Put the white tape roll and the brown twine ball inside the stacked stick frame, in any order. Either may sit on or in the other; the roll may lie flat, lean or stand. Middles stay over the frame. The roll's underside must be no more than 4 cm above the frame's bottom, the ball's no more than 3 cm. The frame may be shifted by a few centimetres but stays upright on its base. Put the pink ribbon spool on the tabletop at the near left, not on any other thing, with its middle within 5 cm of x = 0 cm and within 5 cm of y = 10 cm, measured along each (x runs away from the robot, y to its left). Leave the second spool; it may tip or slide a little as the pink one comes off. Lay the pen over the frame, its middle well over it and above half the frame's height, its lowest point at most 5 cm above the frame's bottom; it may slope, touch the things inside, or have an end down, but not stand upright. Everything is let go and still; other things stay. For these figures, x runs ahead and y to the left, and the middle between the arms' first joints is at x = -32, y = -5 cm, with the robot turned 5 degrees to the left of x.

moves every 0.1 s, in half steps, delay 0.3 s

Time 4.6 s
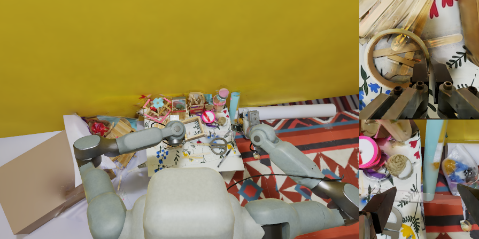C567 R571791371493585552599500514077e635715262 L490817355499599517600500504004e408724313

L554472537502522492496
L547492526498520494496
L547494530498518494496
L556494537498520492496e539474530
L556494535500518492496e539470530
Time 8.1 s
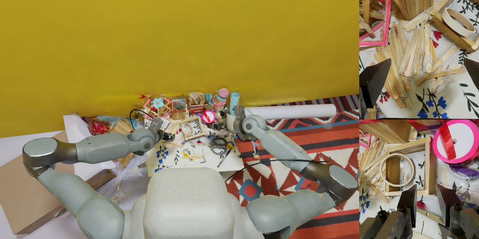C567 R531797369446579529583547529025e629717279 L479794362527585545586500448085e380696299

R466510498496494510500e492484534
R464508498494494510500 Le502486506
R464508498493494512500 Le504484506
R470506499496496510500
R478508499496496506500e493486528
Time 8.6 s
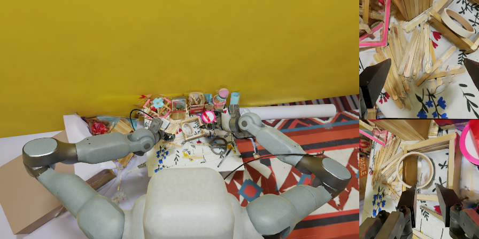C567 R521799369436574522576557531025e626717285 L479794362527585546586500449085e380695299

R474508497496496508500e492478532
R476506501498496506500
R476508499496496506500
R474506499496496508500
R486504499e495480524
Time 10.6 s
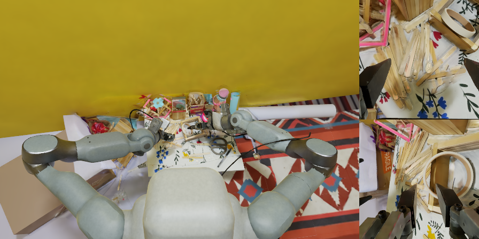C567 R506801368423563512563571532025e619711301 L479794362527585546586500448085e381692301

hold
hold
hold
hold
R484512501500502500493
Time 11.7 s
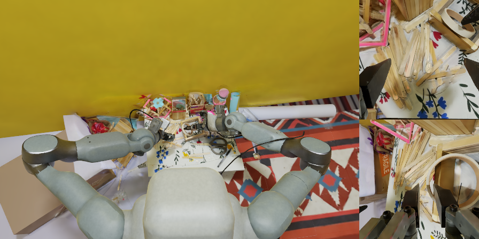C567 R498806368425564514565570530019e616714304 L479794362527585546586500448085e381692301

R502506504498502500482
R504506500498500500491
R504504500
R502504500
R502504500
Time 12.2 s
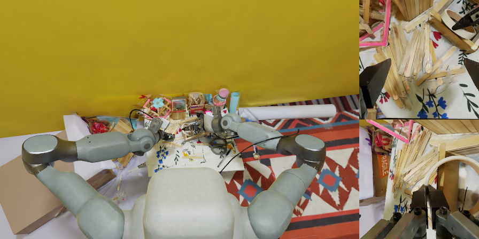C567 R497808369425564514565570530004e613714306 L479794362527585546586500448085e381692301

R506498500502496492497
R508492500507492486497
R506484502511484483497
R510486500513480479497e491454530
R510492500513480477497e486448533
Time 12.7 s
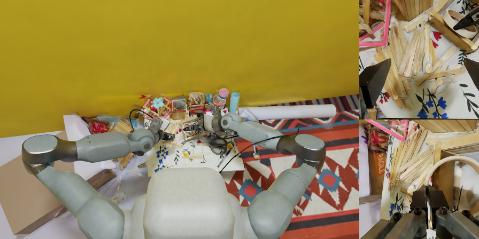C567 R499808369429569513568564535004e613711308 L479794362527585546586500448085e381692301

R508498496513478475497
R510504495513478475497
R508504494513478477497
R508504494513478475497e472450535
R508504494513478475497e466442538
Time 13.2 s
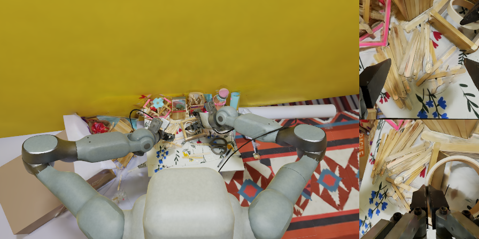C567 R502808369443581510572545553004e610703314 L479794362527585546586500448085e381692301

R506498498509486486497
R508502496509488486497
R512508495511484479497e467456526
R502502494509484482497e460448532
R504498498507488488497
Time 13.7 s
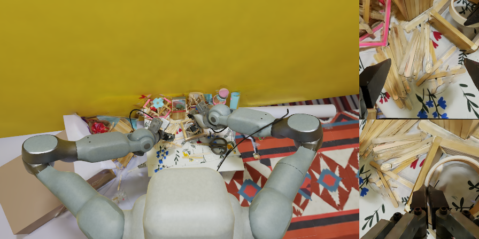C567 R505810368459590511569523568004e603693321 L479794362527585546586500448085e381692301

R508502500502496494497
Re492486506
Re494488504
hold
hold
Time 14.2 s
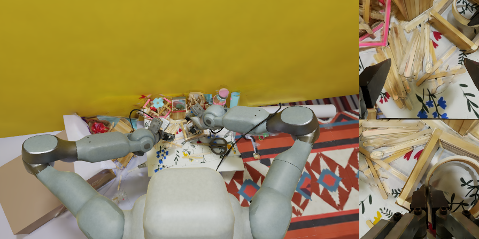C567 R506810367465593511566516573004e599688324 L479794362527585546586500448085e381692301

hold
R498520502
R498540502
R502546496
R504538496e475498513
R502520500500500500514e479488511
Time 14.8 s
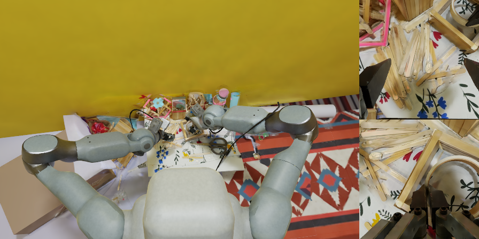C567 R505815367465593512566516574004e597688325 L479794362527585546586500448085e381692301

R506506502502498498509
R504500506502500500505
hold
hold
hold
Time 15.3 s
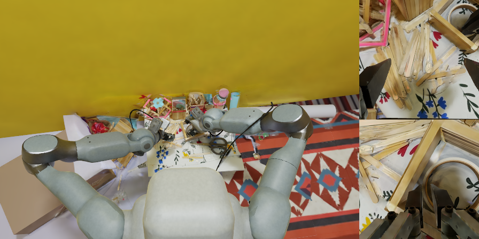C567 R505818367464593512565516574012e594688327 L479794362527585546586500448085e381692301

R502476500
R500452500
R514438501502504500540
R528436501504510500540e529444481
R528450499504510500540e521446485
R540468498506512498534
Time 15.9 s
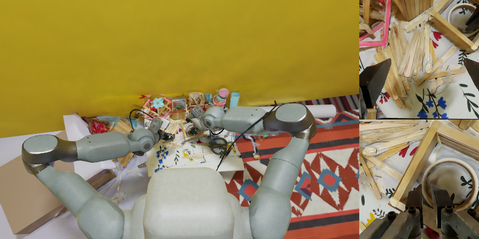C567 R507811367465593513567515573023e597684325 L479794362527585546586500448085e381692301

R562482495506518498522
R570486493506520498510
R538490494504512500500
R536490494504512500500 L514500507
R554486499506518500500 L529502511
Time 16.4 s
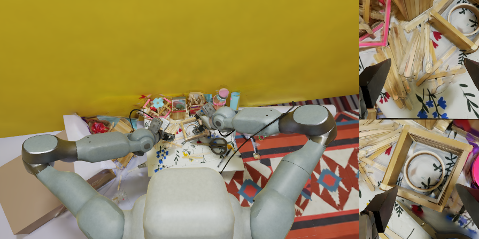C567 R521803369469592524577510562075e607676318 L479794362527585546586500448085e381692301

R570484497506520498500 L535502518
R538490496504512500500 L517504511
R536490496504512500500 L527504513
R554486499506518498500 L545506520
R568484499508522498500 L559504525
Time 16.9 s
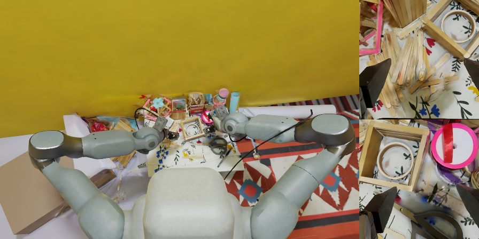C567 R534800369473591532585507552075e617675309 L485794364528585546585500448085e386694306

R536490496504512500500 L529504517
R538490494504512500500 L523504515
R556484501506518500500 L527506515
R570486499508520500500 L539504518
R538490498506512500500e526514461 L521504513
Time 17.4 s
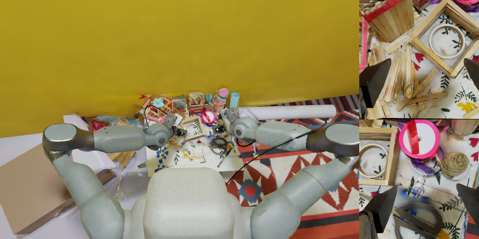C567 R547796370479589541592504539075e625675300 L495795368527585546586500448085e394696314

R538490496504512498500e524516461 L521504513
R550484498506516500500 L531506516
R558486501506520500500 L539504516
R548488500506516500500 L537504518
R540488500506512500500 L539504520e535524516
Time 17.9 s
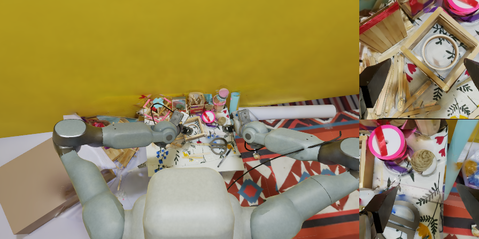C567 R564793370488586549598501522075e632677288 L505796371528585546585500448085e402698319

R522494499502508500500 L539504520e535524514
L535506518
R496498500 L533506518
L535506516
R496498500 L531506516
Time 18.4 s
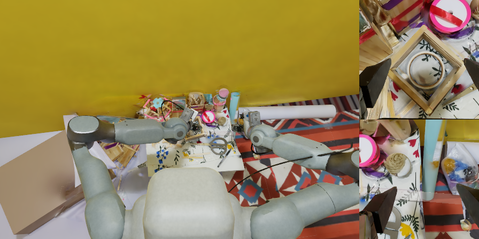C567 R571792370492585552599500514075e635678281 L515796375528584546585500448085e410702323

L527506515
L523506513
L521506511
L521506511
L521504511
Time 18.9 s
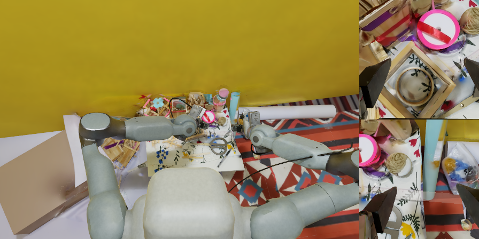C567 R571791370492585552599500514075e635678281 L524797379528584546585500448085e419703327

L512504507
L508504506
L510506506
L514504505
L508504502
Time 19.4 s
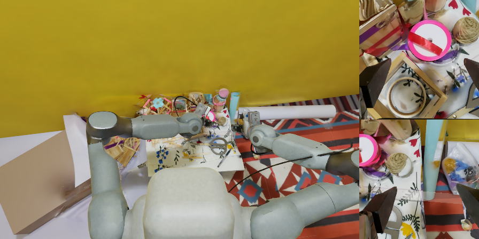C567 R571791370492585552599500514075e635678281 L528797381527584546586500448085e424704328

L506504504
L510504504
L512504505
L510504502
L504504500
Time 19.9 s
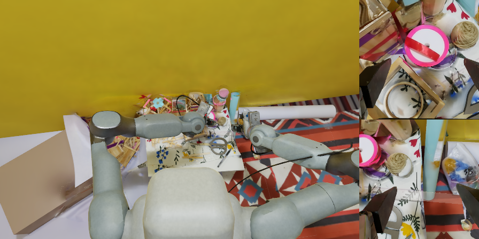C567 R571791370492585552599500514075e635678281 L531798382527584546586501448085e427705329

hold
hold
hold
hold
hold
hold
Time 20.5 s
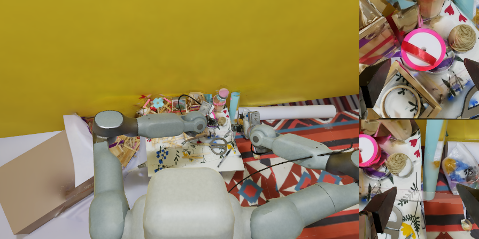C567 R571791370492585552599500514075e635678281 L533798383527585546586500448085e429706329

L504514508
L507530516
L509546524
L509556528
L505552524
L501542518e516534493
L499530514e508530492
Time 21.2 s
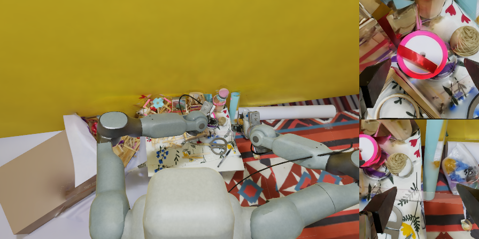C567 R571791370492585552599500514075e635678281 L536807387528585545585500448085e433710329

L502524506
L502512504500500500460
L502504502500500500460
L500500502500500500460
L500500500500500500460
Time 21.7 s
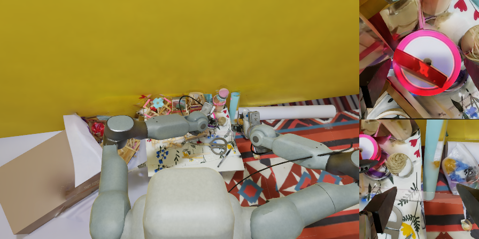C567 R571791370492585552599500514075e635678281 L536813389527585546586500448075e436714328

L500500500500500500460
L502476500
L502452500
L490434496
L475432485
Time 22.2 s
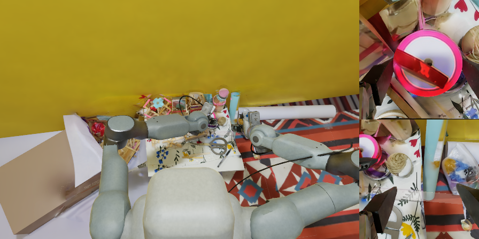C567 R571791370492585552599500514075e635678281 L536813389527585545586500449075e435713328

L475450481
R494504506 L471476471
R486510509 L454496458
R486514509 L442506453
R494512504 L468506468
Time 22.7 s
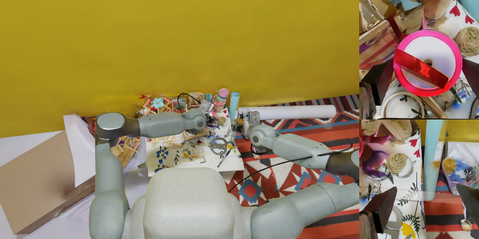C567 R569791371492585553599501515075e634678283 L530801384527585545586500449075e426709327

R494510506 L472504467
R490512509500502498500 L456502460
R485514511 L440510451
R492512506 L468506466
R496510504 L470504468e463510476
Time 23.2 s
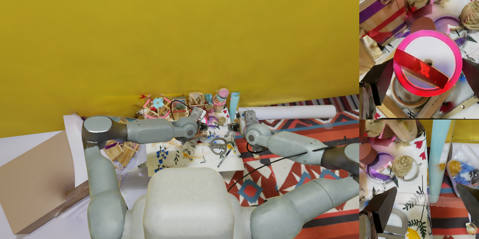C567 R566794373492585553599500514075e632678288 L518802374527585546586500449075e415708323

R494510506500504500500 L456502462e448510467
R490510507 L440510451
R494508504 L470504466
R496508504 L470504466
R494510506 L456504462
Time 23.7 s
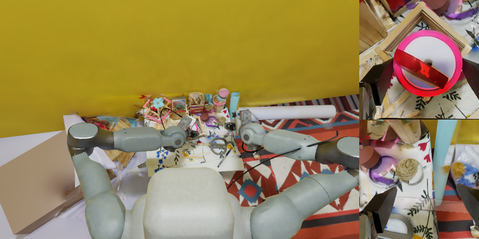C567 R563796374493584553599500513075e629678293 L507804365527585545586500449075e403709316

R492512508 L440510451
R498508504 L468506466
R498508504 L472506467500500498490e466506466
R494510506 L458506460e454504454
R490512507 L444512449
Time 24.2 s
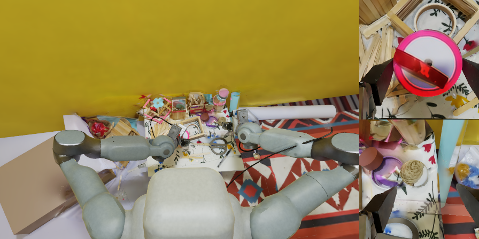C567 R561797375493585553599500513075e627679296 L497805357527585545586501449075e393708309

R496508504 L470504466
R496508504e498512504 L470506466
R494510506498504500500 L458510462
R492512508 L442518449
R496506506 L468510466
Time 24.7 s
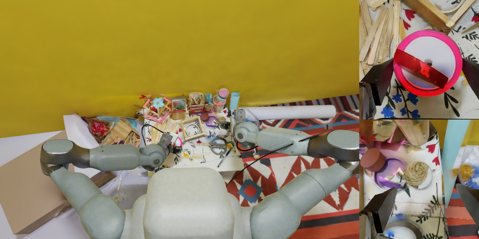C567 R558799377493584553599500513075e626680299 L488807348528584546586500448075e384708300

R498506504 L473508471e476500465
R496508504 L471508473e474500459
R494508504 L466512468
R498508504 L475508475
R498508504 L481506481
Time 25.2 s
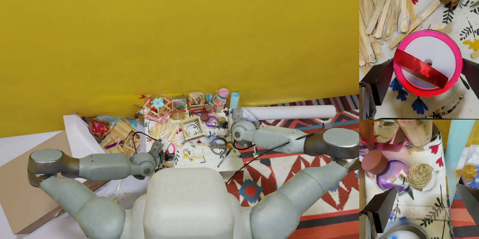C567 R556800378494585553599500512075e624682302 L477811339527585546586500449075e377706291

R500506502 L487504487
L491502490
R504502500 L490502492
R504502500 L489504489
L489502489
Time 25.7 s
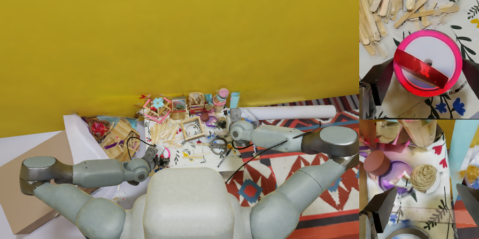C567 R555801379494585553599500512075e623682303 L473812335527585546586500448075e374705285

L489502489
L491502490
L494502494
hold
hold
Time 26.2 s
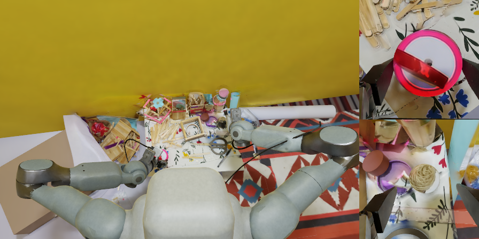C567 R555801379494585552599500511075e623683303 L470813333527585546586500449075e372705283

hold
R500516506 L500510500
R497534514 L500524500
R497550522 L500528498
R497556526 L500524500
R499548524 L500520500
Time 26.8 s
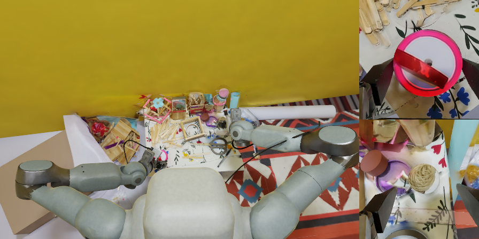C567 R555806381494585552599500511075e621685305 L470816332528584546586500449075e372706283

R499538522e485532513 L500518500
R499526518e492526506 L500512500
R499522512 L502504502
R498510508502500500460 L502500502502500500515
R498502504502500500460 L502500500502500500515
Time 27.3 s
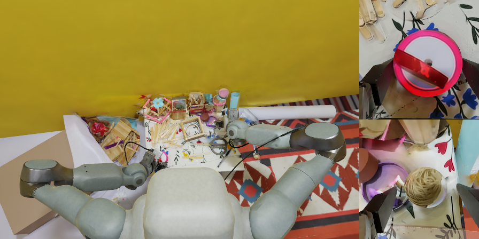C567 R555816385494585552599500511075e617691310 L470820332527585546586500449075e373708284

R496500500500500500460 L500500500500500500512
R496500500500500500460
R496500500500498500460
R498500500500498500460
R498500500
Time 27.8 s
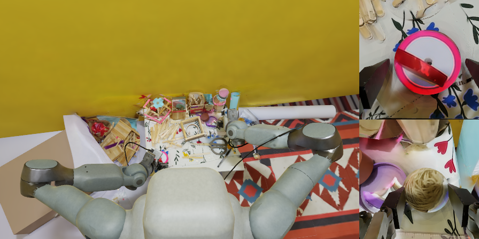C567 R555817386494585553599500511050e616692310 L470820332527584546586500449088e374708284

R498480496 L500480500
R498460492 L500462500
R491438482 L482438503
R481428473 L466426502
R477442479 L456430500e462454422
